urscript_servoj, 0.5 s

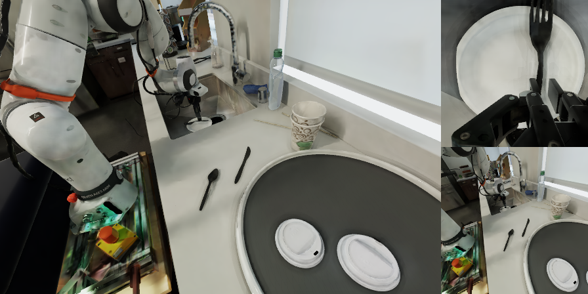R joints 30 41 12 -113 -17 153 68, 436 412 -138, -2 1 -100, 25 97 1, 17. Camera 276 -495 435, 20 71 -67, 91 -39 -15
servoj([0.5222, 0.7131, 0.2084, -1.9670, -0.3010, 2.6622, 1.1891])
rq_move(206)

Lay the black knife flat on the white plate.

servoj([0.5244, 0.7115, 0.2091, -1.9662, -0.3025, 2.6485, 1.2026])
rq_move(207)
